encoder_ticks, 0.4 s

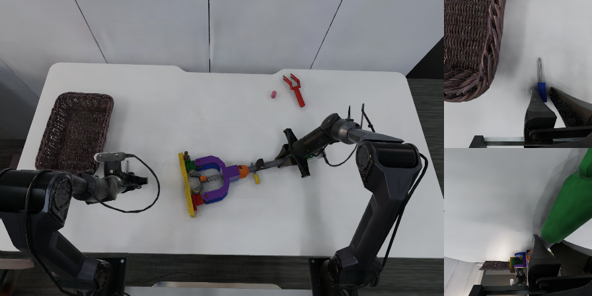R joints -3 124 -68 37 53 45, 338 -209 21, -12 52 -84, -97 -26 -2, 21. L joints -5 105 -22 -14 -14 5, 279 297 16, 42 4 -91, 9 -100 0, 30. Camera -9 15 903, 41 -3 -91, -1 -100 3
2017,3459,1272,2465,2652,2562,21,1992,3242,1794,1883,1886,2106,30

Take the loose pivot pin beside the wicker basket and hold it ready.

2017,3459,1272,2465,2652,2562,0,1992,3242,1794,1883,1887,2106,0
